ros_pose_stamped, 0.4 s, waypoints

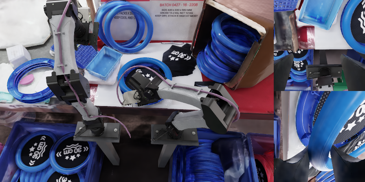R 176 -68 75, 42 13 -90, 86 28 44, 36. L 268 226 315, 46 -3 -89, -3 -100 2, 87. Camera -308 -41 867, 54 5 -84, 5 -100 -3
right_pose: {position: {x: 0.1760, y: -0.0676, z: 0.0753}, orientation: {x: 0.574, y: 0.788, z: 0.182, w: 0.133}}
right_gripper: {position: 0.0358}
left_pose: {position: {x: 0.2683, y: 0.2263, z: 0.3151}, orientation: {x: 0.971, y: -0.012, z: 0.238, w: 0.011}}
left_gripper: {position: 0.0870}

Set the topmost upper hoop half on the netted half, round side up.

right_pose: {position: {x: 0.1765, y: -0.0672, z: 0.0503}, orientation: {x: 0.575, y: 0.790, z: 0.170, w: 0.129}}
right_gripper: {position: 0.0000}
left_pose: {position: {x: 0.2683, y: 0.2262, z: 0.3152}, orientation: {x: 0.971, y: -0.012, z: 0.239, w: 0.011}}
